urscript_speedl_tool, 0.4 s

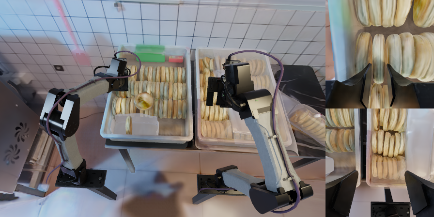R 232 624 411, 3 72 70, 100 -1 -4, 83. L -196 835 620, 2 75 66, 100 1 -4, 26. Camera 922, 1 86 51, 100 -2 0

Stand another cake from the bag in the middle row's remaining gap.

speedl(in_tool([0.000, 0.000, 0.000, 0.00, 0.00, 0.00]), a=5) # right
rq_move(9) # right
speedl(in_tool([0.042, -0.002, -0.071, 0.00, 0.00, 0.00]), a=5) # left
rq_move(178) # left
